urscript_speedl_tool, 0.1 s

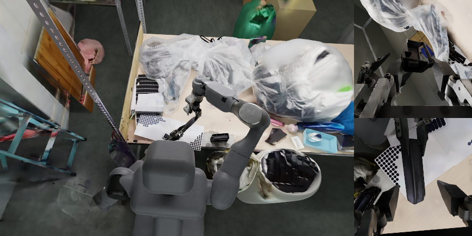R 124 1123 589, -8 98 -16, -71 6 70, 61. L 84 1177 546, 71 0 71, -48 73 49, 41. Camera 1342, 2 89 46, 100 -2 0

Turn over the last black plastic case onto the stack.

speedl(in_tool([0.014, 0.005, -0.015, -0.19, 0.33, -0.03]), a=5) # right
rq_move(78) # right
speedl(in_tool([0.001, 0.009, -0.004, -0.03, 0.00, -0.86]), a=5) # left
rq_move(167) # left
